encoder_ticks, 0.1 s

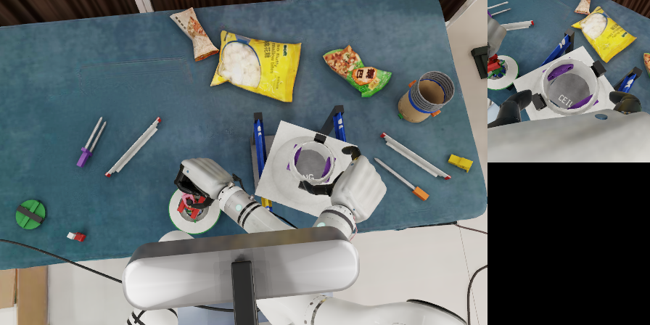R joints 153 -52 -11 -123 107 81 -7, 348 -181 341, 54 36 -77, 56 -83 0, 91, tips -2 78 138, -10 158 146, -18 69 92, -34 75 80, -50 77 69. L joints -126 -107 -23 -60 -69 107 97, 356 98 185, -21 45 -87, 95 31 -7, 52, tips 0 91 127, 16 136 147, 21 69 88, 37 74 78, 53 78 69. Camera 199 -6 1119, 22 -3 -97, -11 -99 0
3787,1456,1918,649,3261,2973,1968,91,-2,78,138,-10,158,146,-18,69,92,-34,75,80,-50,77,69,617,828,1782,1363,1264,3261,3149,52,0,91,127,16,136,147,21,69,88,37,74,78,53,78,69

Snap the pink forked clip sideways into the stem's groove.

3787,1456,1918,649,3261,2973,1968,96,-2,78,138,-10,158,146,-18,69,92,-34,75,80,-50,77,69,626,823,1788,1355,1268,3258,3139,58,0,92,126,16,136,147,20,69,88,37,74,78,53,78,69
